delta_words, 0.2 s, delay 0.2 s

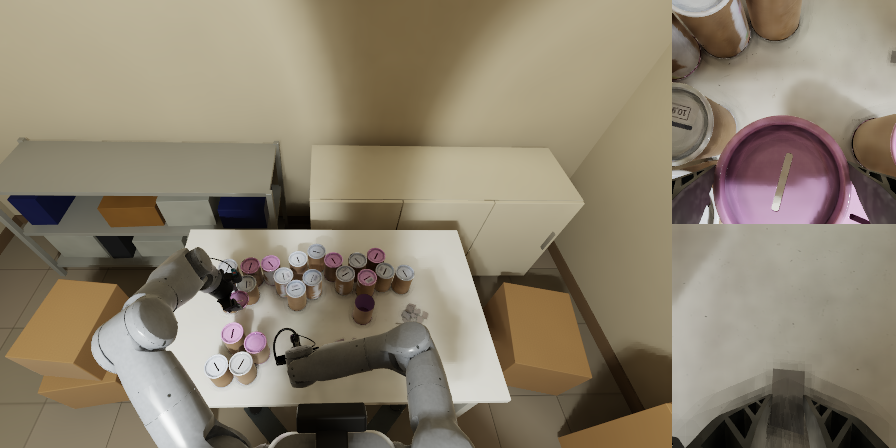R -96 1196 425, -12 88 46, 97 0 25, 16. L -290 1032 534, 32 94 13, 39 0 -92, 70. Camera 1208, 2 77 64, 100 -3 0

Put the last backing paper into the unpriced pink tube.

R right 1 up 9 near 6 tipnear 1 close 11 L right 0 tipaway 0 close 15
